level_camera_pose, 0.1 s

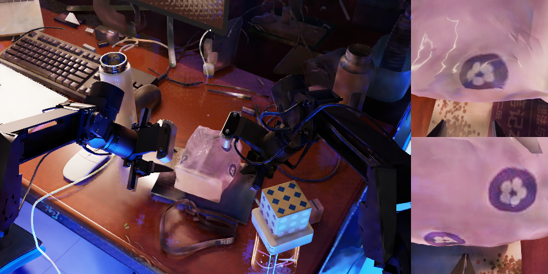R 81 663 626, -49 84 24, 35 -6 93, 0. L -73 675 666, 74 64 20, -13 44 -89, 38. Camera 719, 0 68 74, 100 0 0
R520666407451584524535494593000 L482669417574564520487544411038

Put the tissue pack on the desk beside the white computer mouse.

R518669407451584523536495593000 L486671417575563520488543410036
